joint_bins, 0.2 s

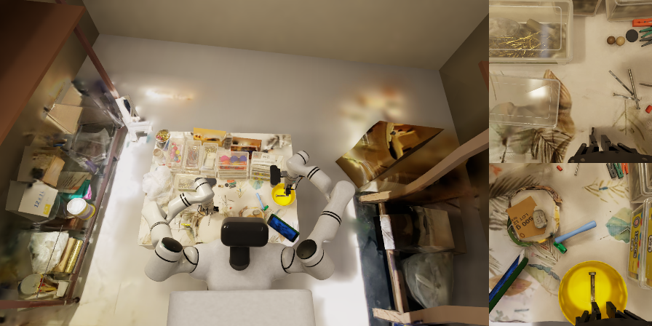R joints 61 76 -133 -69 -97 -84 128, 378 -230 102, 0 0 -100, 100 0 0, 17. L joints -42 -102 118 96 131 102 -237, 275 148 41, 0 0 -100, -4 -100 0, 13. Camera -122 6 1365, 46 -2 -89, 0 -100 2

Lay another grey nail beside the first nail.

128 128 128 128 128 128 128 71 120 121 121 112 132 128 108 51
